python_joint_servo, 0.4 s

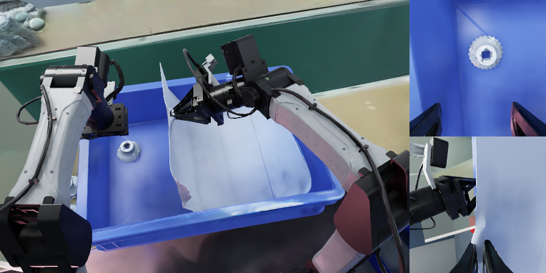R joints 16 99 89 -36 -52 48, 382 -5 263, 19 87 -45, -5 -44 -89, 9. L joints -13 118 119 -80 -5 -7, 425 162 178, 22 3 -98, -11 -99 -5, 61. Camera 4 26 788, 50 -12 -86, -24 -97 0
right.servo_j([0.283, 1.722, 1.548, -0.636, -0.904, 0.831])
right.gripper.move(0.009)
left.servo_j([-0.231, 2.051, 2.073, -1.388, -0.079, -0.116])
left.gripper.move(0.061)

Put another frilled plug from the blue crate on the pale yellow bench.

right.gripper.move(0.000)
left.servo_j([-0.277, 2.094, 1.930, -1.188, -0.136, -0.186])
left.gripper.move(0.062)
